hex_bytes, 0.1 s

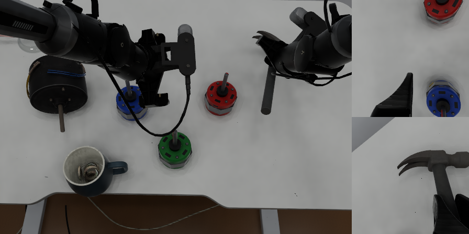R 232 596 455, -2 78 63, 82 38 -44, 20. L -24 554 370, 28 92 27, 5 27 -96, 90. Camera 685, 1 89 45, 100 -1 0

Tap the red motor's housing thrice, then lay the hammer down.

7DE8397FA822858729FFF7AC7FE7D979B7CD8C219A
